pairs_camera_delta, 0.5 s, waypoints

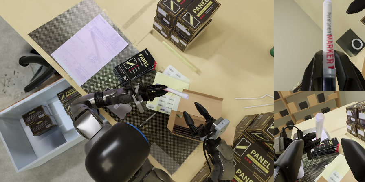R 179 59 679, -55 -83 12, 79 -46 41, 51. L 101 -6 737, 90 -15 -41, 37 75 55, 14. Camera 916, 0 -20 -98

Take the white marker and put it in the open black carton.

R: position x=-30 y=-41 z=+2 rotation rx=+0.3 ry=+0.4 rz=-0.6 grip=-10 | L: grip=-14
